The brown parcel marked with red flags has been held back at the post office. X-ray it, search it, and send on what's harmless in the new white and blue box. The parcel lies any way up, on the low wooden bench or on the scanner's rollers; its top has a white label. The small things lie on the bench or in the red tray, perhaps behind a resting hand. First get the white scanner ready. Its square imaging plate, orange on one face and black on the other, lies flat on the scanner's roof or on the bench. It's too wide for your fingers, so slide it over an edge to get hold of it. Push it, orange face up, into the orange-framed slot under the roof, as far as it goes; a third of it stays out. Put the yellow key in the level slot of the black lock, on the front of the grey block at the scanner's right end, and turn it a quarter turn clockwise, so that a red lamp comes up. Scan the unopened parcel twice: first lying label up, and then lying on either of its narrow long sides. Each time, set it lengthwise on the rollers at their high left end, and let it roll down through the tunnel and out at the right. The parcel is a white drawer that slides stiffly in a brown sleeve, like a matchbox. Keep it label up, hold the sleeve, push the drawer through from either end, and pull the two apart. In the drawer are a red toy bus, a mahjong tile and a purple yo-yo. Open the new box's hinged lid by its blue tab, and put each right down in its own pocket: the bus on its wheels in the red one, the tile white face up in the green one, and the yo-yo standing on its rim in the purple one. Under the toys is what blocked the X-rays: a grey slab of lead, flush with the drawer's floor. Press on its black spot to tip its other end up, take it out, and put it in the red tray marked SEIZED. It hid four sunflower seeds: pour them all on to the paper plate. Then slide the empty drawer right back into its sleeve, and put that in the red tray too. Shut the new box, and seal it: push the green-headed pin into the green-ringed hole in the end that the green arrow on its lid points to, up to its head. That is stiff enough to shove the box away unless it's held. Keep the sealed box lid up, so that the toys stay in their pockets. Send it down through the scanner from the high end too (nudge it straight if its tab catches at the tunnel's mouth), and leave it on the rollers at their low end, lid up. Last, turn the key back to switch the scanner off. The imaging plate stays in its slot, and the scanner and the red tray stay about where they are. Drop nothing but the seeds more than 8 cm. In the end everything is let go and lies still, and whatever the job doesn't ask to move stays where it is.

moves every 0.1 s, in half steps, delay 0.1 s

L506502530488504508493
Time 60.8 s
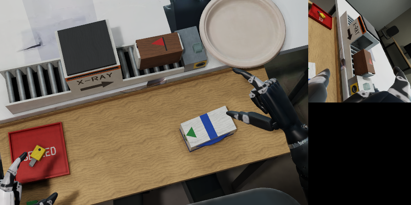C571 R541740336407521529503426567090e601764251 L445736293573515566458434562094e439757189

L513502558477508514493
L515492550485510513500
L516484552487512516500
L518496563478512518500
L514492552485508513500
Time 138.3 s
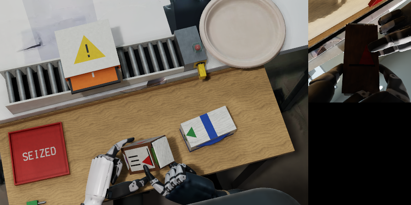C571 R501767305434515574432445451049e589768241 L493767307591507540464467587082e431759215

hold
L500502500500498500460
L500502500500498500460
L500502500500498500460
L500502500500500500460
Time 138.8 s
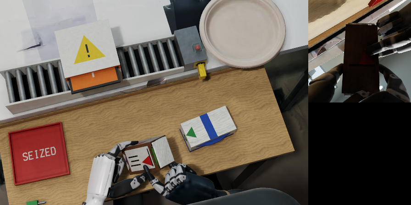C571 R502767305434515574432445451049e589768241 L494767308591507541464466587064e432759215

L500500500500500500460
L500500500500500500460
hold
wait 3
R500500500500500500528
R500500500500500500528
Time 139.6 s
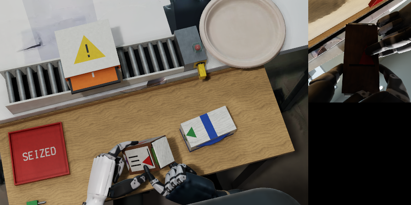C571 R502767305435515574432445451049e589768241 L494767308591507541464467587064e432759215

R500500500500500500520
R500506500498500498506 L502494500
R500508500 L502490500
R500506500 L502492500
R500504500 L500494500
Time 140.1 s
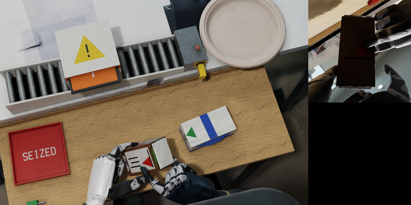C571 R502766305435514574433444451067e589768241 L494769308591509541464468587064e432759215

R516500483 L500496502
R531496465
R541498455
R544504453
R530506483488504498500e514498458 L469500502500502508490
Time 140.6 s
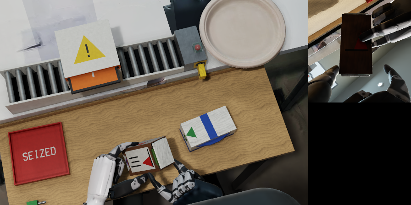C571 R507763299435513575433444451067e593768236 L494768308591508541464467587064e430758215

R514506511480508498500e494502477 L440498507501506516490
R505500529475510501500 L417496508502508523490
R497494518485506505500 L437496508501504516490
R498494520485506503505 L441494509499504516490
R497494526479508504505 L437492508497506518490
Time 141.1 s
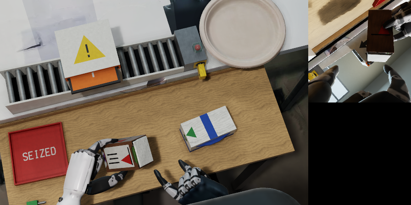C571 R509765302439526575431437465068e593768232 L481767309591519536473463589064e420751216

R498490532479508504500 L420486511500506522490
R496490522487506504500 L439488511501502516490
R495490524487506504500 L442486513499502518490
R495492527481506504500 L439484513496504522490
R496488534478508506500 L421476519497502526490
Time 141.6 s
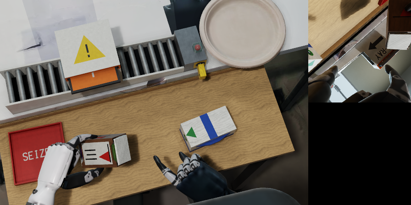C571 R509765308443536574430431480069e591768233 L468765311589532532482460590064e411742218

R493488523487506504500 L438480516499500518490
R493488523487506504505e499500526 L441480519496500520490
R495490527479506504505e502498533 L439478521492500521490e473458511
R497486534479508502500 L426470526493498525490e469450512
R499486524489504502500 L445474522499496518490
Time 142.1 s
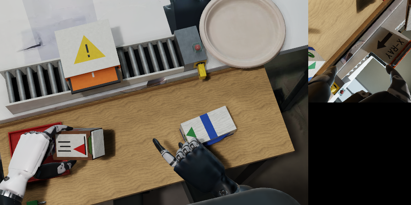C571 R509764315447548570432427498072e588769237 L454761315582549528491462592064e403731221

R497488526487504504500 L448474525494496519490
R496492532479508504500 L443474530490496522490
R495486536479510504500e488498540 L436466537491494525490
R489482535478508506505e489496547 L436462545489490526490
R494482542477508506505 L440464547485490526490
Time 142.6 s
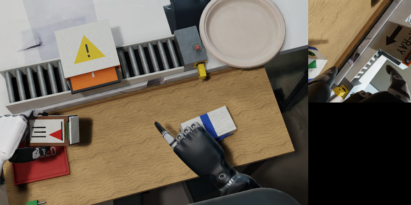C571 R509763322450559564434427517073e584769243 L441755321571565527495467594064e398721226

R497484538481508504500 L453464544490492522490
R496480542481510504500 L455466552488486520490
R492482543473510505500 L456474561481484523490
R493480537480508506500 L467476553488486518490
R489476537482508507505 L478478561489484514490
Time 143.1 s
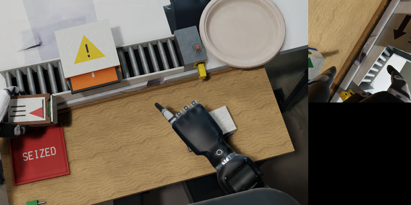C571 R509761332453571552438431538075e578767253 L429749333553582522490480597064e398712239

R492486541473512505505 L481492568481482513490
R493484537479510504500 L486494560484484509490
R487478536482506507500 L493494566487484506490e537498574
R490484541476508508500 L495508570483482505490e553524582
R494484540479510504500 L500514563485482501490
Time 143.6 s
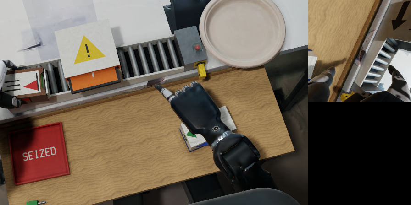C571 R509761340455580539445441558077e571764262 L425750347542589515478493597064e404711255

R488480542477510506505 L509524538493490495490
R489480549470512508505 L506538520497494495490
R489478557466514508505 L495530505
R485472556466512508500 L492516498
R485470558468512506500 L492504498e508518500
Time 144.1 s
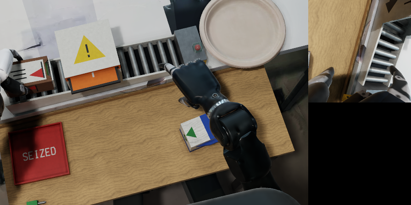C571 R509761350456587522454457577080e563758274 L427755353544589514474498597064e411717263

R486470560468512506500 L492502500e510520500
R487472559466512508500 L498504500
R489472557468512506500e457428565 L498506498
R490472541483506503500e462448539 L496502497
R484474531485504503500 L496500499
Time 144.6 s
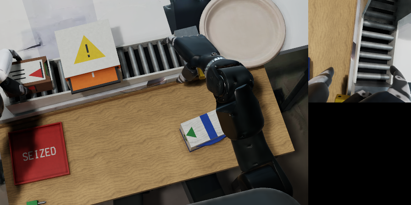C571 R510758364452588501467481593081e555743290 L427756353543589514474497596064e413719263

R483484525481504504500 Le512520500
R492484531481506502500 Le514524501
R495482527487506502500 L504502501
R499482524491506502500 L502504498
R502484523491504502500e482464519
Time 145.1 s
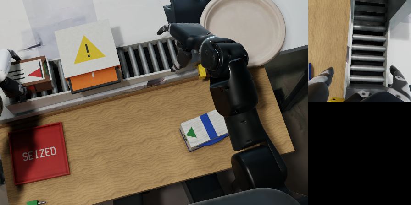C571 R506757368451586490470494595081e551734296 L427756353543589515473498596064e414722263

R504488523491504502500e482462519
R493486517491502502500 Le516524503
R489486516492502500500 Le520526504
R497488516494504501500 L506502501
R502488513
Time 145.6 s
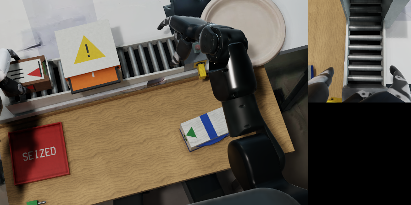C571 R506756372449585483473503596081e549727300 L427756353544589515473497596064e416724263

R504490509
R505494507 L496498499
R503496505
R503496505
R503496505
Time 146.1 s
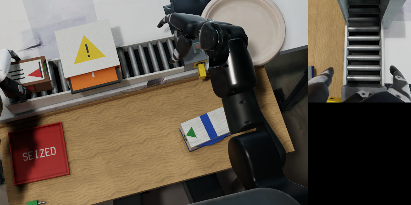C571 R506755372449585484474503596081e549725301 L426756353543589515473497596064e416725263

R501496504
hold
hold
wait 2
L504512501
L506522501500502498490
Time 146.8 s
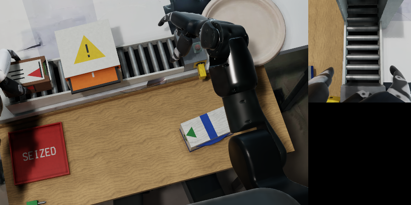C571 R506755373449584484474502597081e549725301 L426756353543589515473497596064e416725263

L506520499500502498529
L500510500500500498529e509514498
L500502500502500498522
L502506498498500498505
L501508496
